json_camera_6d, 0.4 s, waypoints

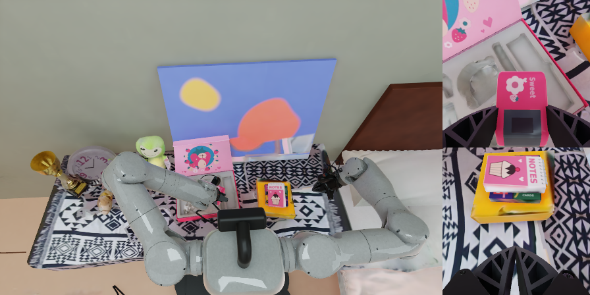R 449 203 1214, -46 45 76, 6 -84 54, 0. L -22 223 1220, 19 17 97, 91 34 -24, 52. Camera 1303, -2 -54 -84
{"right": {"position": [0.449, 0.203, 1.214], "rotation": [-0.883, -0.299, -0.361, 0.064, -0.840, 0.539], "gripper": 0.000}, "left": {"position": [-0.022, 0.223, 1.220], "rotation": [0.371, -0.924, 0.092, 0.910, 0.342, -0.236], "gripper": 0.052}}

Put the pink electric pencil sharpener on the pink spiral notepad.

{"right": {"position": [0.449, 0.203, 1.214], "rotation": [-0.884, -0.300, -0.358, 0.068, -0.840, 0.538], "gripper": 0.000}, "left": {"position": [0.094, 0.208, 1.216], "rotation": [0.702, -0.710, -0.065, 0.622, 0.655, -0.429], "gripper": 0.036}}
